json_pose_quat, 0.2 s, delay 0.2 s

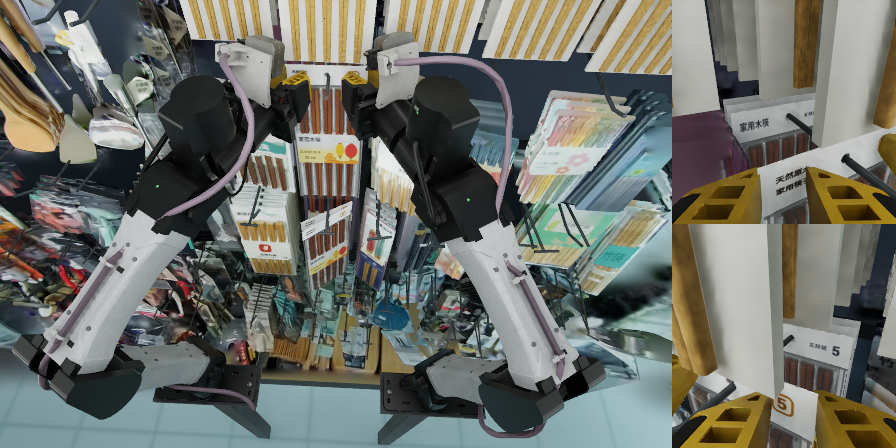R 323 -46 1331, 88 48 0, 48 -88 1, 21. L 322 51 1328, 89 -45 4, -46 -89 2, 22. Camera -170 -27 1713, 54 1 -84, 5 -100 2
{"right": {"position": [0.323, -0.046, 1.331], "rotation": [0.171, -0.684, -0.176, -0.687], "gripper": 0.021}, "left": {"position": [0.322, 0.051, 1.328], "rotation": [0.177, 0.675, -0.154, 0.700], "gripper": 0.022}}

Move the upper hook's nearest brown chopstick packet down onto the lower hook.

{"right": {"position": [0.290, -0.056, 1.327], "rotation": [0.134, -0.703, -0.142, -0.684], "gripper": 0.031}, "left": {"position": [0.279, 0.056, 1.325], "rotation": [0.193, 0.683, -0.195, 0.677], "gripper": 0.031}}
